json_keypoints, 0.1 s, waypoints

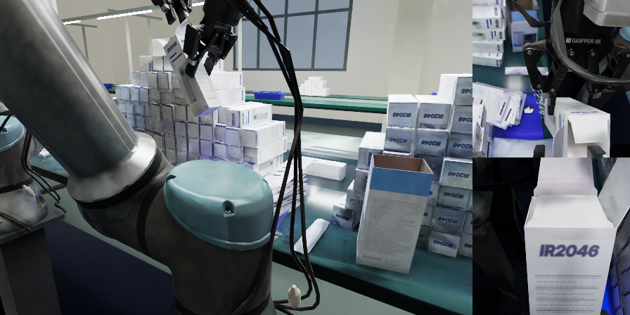R 280 -44 340, 0 50 -87, 100 -1 0, 48. L 320 48 452, -18 -49 -85, -98 9 15, 35. Camera -245 -486 347, 80 53 -29, 55 -84 0
{"right": {"points": [280.4, -104.4, 443.5, 246.3, -44.1, 339.7, 314.2, -44.5, 339.4]}, "left": {"points": [341.9, 106.5, 554.0, 293.1, 50.1, 456.0, 347.6, 45.0, 447.5]}}

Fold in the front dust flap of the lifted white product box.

{"right": {"points": [278.7, -104.9, 443.5, 246.0, -44.4, 339.6, 313.1, -44.9, 339.9]}, "left": {"points": [341.8, 103.0, 552.1, 292.5, 46.9, 454.1, 347.7, 41.7, 445.4]}}
